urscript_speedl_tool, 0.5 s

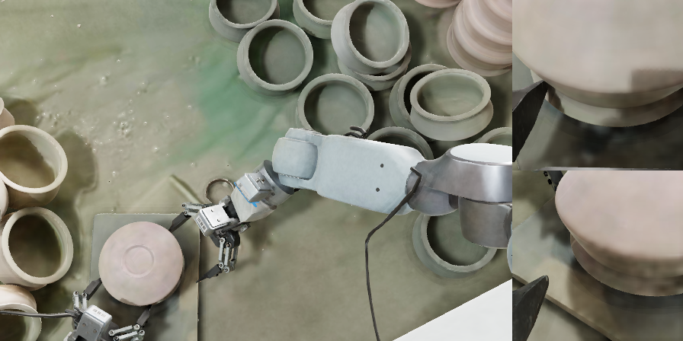R -136 1146 208, -72 51 -47, -56 -1 83, 101. L -226 1151 157, 41 47 78, 87 5 -49, 95. Camera 1202, 0 95 31, 100 0 0

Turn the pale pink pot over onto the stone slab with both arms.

speedl(in_tool([-0.020, -0.006, 0.005, 0.00, 0.00, 0.00]), a=5) # right
rq_move(0) # right
speedl(in_tool([-0.015, 0.008, 0.008, 0.00, -0.01, 0.00]), a=5) # left
rq_move(30) # left
